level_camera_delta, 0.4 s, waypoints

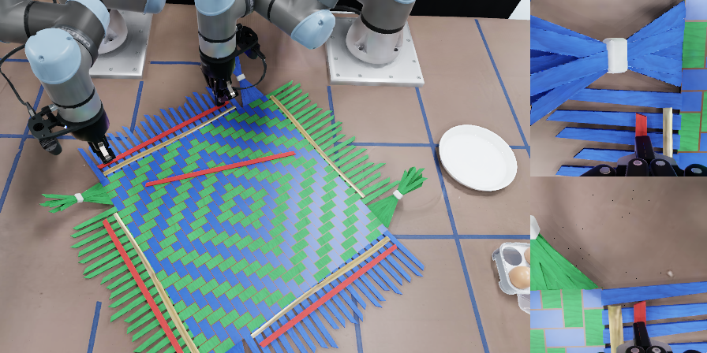R -304 776 479, 0 100 -1, -58 1 81, 0. L -64 778 656, -1 100 0, 59 0 -81, 1. Camera 802, 5 87 50, 100 -6 0

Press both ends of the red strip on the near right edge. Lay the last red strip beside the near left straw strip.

R519466487497500500527 L525466472501500499526
